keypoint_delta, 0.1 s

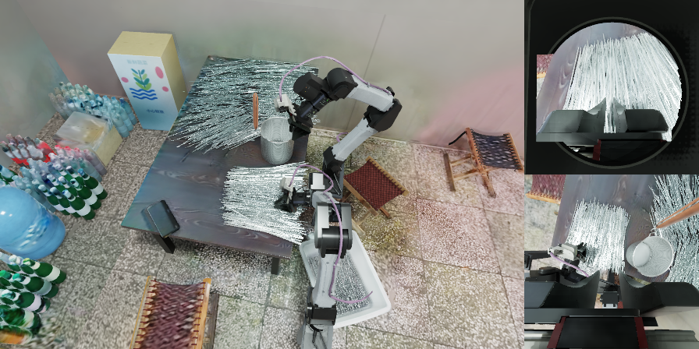R 111 793 732, -62 78 -9, -14 0 99, 39. L 59 1056 583, -92 34 19, 21 1 98, 14. Camera 1594, 0 82 57, 100 0 0

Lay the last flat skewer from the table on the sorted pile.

R500500500501500495499500504 L500494502501501505500502496
